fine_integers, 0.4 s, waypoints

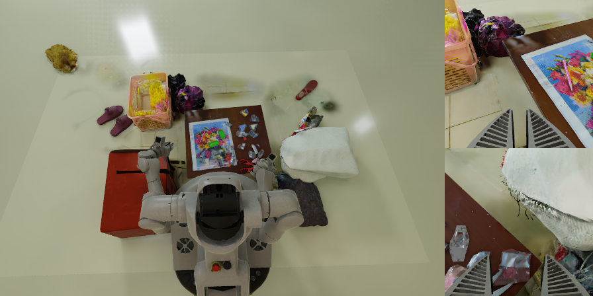R 419 -339 45, 42 -37 -82, -66 -75 0, 70. L 553 312 133, 66 -22 -72, -32 -95 1, 17. Camera -189 -2 1484, 46 -1 -89, -4 -100 0
41899,-33938,4491,26335,-9969,8161,7021,55328,31182,13275,27655,-4479,11162,1738

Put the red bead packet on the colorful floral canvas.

43073,-34676,2818,26627,-10175,7428,5987,55317,31155,13273,27650,-4501,11175,1814
